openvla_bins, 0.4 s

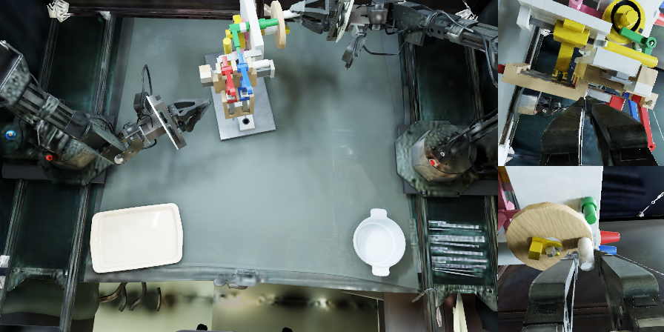R 99 -326 813, -100 2 1, -2 -26 -97, 16. L -97 -140 857, 84 -52 14, -20 -55 -81, 0. Camera 972, -1 -27 -96

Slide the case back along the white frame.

128 128 127 128 128 128 0 142 124 129 128 128 128 0
